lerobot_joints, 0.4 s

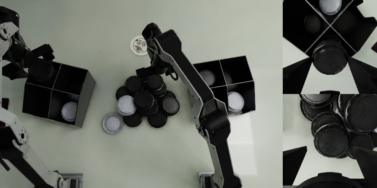R joints 27 139 128 -82 -6 7, 401 -68 99, -10 7 -99, -32 94 10, 87. L joints 8 124 124 -90 0 -22, 407 346 183, 0 0 -100, -49 87 0, 80. Camera 151 -2 856, 23 -1 -97, -2 -100 1
{"right_j1.pos": 26.7, "right_j2.pos": 138.7, "right_j3.pos": 128.4, "right_j4.pos": -82.4, "right_j5.pos": -6.2, "right_j6.pos": 7.4, "right_grip.pos": 99, "left_j1.pos": 7.9, "left_j2.pos": 123.7, "left_j3.pos": 124.1, "left_j4.pos": -90.1, "left_j5.pos": -0.5, "left_j6.pos": -22.1, "left_grip.pos": 91}

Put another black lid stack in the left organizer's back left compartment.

{"right_j1.pos": 27.1, "right_j2.pos": 138.6, "right_j3.pos": 127.9, "right_j4.pos": -82.1, "right_j5.pos": -6.4, "right_j6.pos": 7.7, "right_grip.pos": 100, "left_j1.pos": 8.1, "left_j2.pos": 123.7, "left_j3.pos": 124.0, "left_j4.pos": -90.1, "left_j5.pos": -0.5, "left_j6.pos": -22.1, "left_grip.pos": 79}
